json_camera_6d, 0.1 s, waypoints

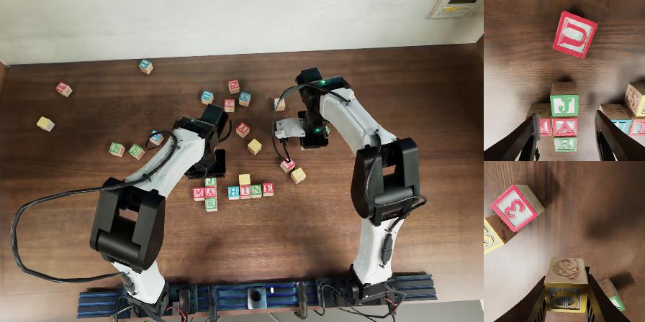R 183 -54 920, 2 39 92, -7 -92 39, 29. L -89 35 888, 0 37 93, 100 -7 3, 49. Camera 908, -1 -36 -93
{"right": {"position": [0.183, -0.054, 0.920], "rotation": [-0.997, 0.071, -0.012, -0.070, -0.918, 0.391], "gripper": 0.029}, "left": {"position": [-0.089, 0.035, 0.888], "rotation": [-0.077, -0.924, 0.374, 0.997, -0.073, 0.027], "gripper": 0.049}}

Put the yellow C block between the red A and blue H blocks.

{"right": {"position": [0.152, -0.066, 0.873], "rotation": [-0.997, 0.070, -0.013, -0.070, -0.926, 0.371], "gripper": 0.014}, "left": {"position": [-0.098, 0.007, 0.860], "rotation": [-0.129, -0.937, 0.325, 0.991, -0.128, 0.025], "gripper": 0.050}}
